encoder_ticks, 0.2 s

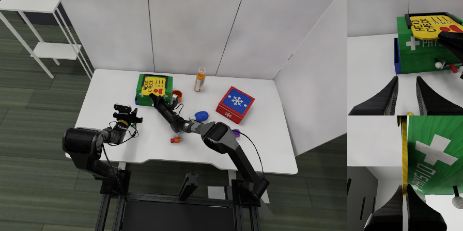R joints 52 142 -88 10 -48 84, 420 183 130, 72 69 0, -1 1 -100, 4. L joints -4 88 -14 5 -44 -2, 335 273 116, 89 -11 -45, -12 -99 1, 25. Camera -136 40 961, 48 2 -88, 8 -100 2
2638,3664,1043,2162,1502,3007,4,2008,3046,1886,2101,1545,2030,25

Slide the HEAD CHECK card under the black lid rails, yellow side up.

2627,3671,1023,2150,1517,3014,0,2008,3046,1886,2101,1545,2030,24
